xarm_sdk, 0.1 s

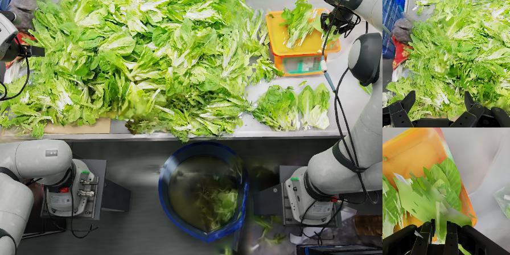R 615 -565 146, -12 4 -99, -33 -95 0, 22. L 344 527 379, 45 -1 -89, -2 -100 1, 89. Camera -152 -13 1193, 31 1 -95, 3 -100 0
right.set_servo_cartesian([615.3, -565.1, 145.7, -179.9, 7.3, -19.0])
right.set_gripper_position(210)
left.set_servo_cartesian([344.3, 527.1, 379.0, 179.7, -26.9, -1.0])
left.set_gripper_position(850)

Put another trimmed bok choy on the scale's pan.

right.set_servo_cartesian([616.0, -565.1, 144.3, -180.0, 7.0, -19.1])
right.set_gripper_position(203)
